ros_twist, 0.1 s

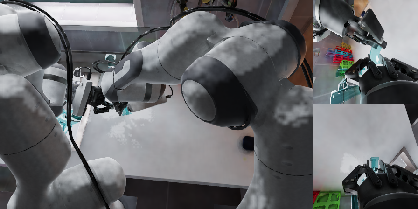R 389 218 262, -11 34 -93, -56 76 34, 43. L 427 247 266, 14 -83 -54, -64 34 -69, 37. Camera -106 -12 1117, 53 11 -84, 10 -99 -6

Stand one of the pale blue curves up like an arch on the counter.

right_twist: {linear: {x: -0.005, y: 0.004, z: -0.002}, angular: {x: 0.00, y: 0.00, z: 0.00}}
right_gripper: {position: 0.003}
left_twist: {linear: {x: 0.000, y: 0.000, z: 0.000}, angular: {x: 0.00, y: 0.00, z: 0.00}}
left_gripper: {position: 0.000}
